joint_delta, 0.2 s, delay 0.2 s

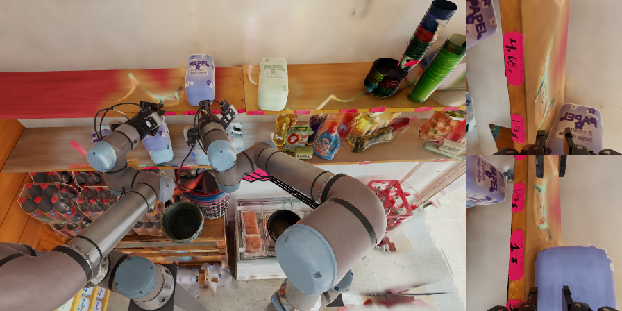R joints 123 -82 114 -194 -107 101, 528 101 412, 93 24 -29, 30 0 95, 26. L joints 72 -104 135 -195 -93 85, 524 256 414, 89 -36 -28, 30 0 95, 20. Camera -160 0 1096, 57 0 -82, -2 -100 -1

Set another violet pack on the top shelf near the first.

R525533507466479509499 L551524528455444513501
